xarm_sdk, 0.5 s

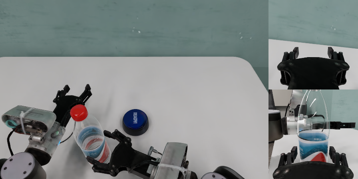R 375 112 93, 46 89 -4, 89 -46 -2, 67. L 556 203 111, 98 -21 -6, -20 -97 16, 67. Camera 180 25 501, 68 0 -73, -4 -100 -4
right.set_servo_cartesian([374.6, 112.4, 92.8, -155.2, -87.6, 38.1])
right.set_gripper_position(850)
left.set_servo_cartesian([556.3, 202.9, 110.8, 109.7, -79.9, 58.6])
left.set_gripper_position(850)

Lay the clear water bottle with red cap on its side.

right.set_servo_cartesian([381.6, 124.7, 91.8, -156.7, -87.5, 39.4])
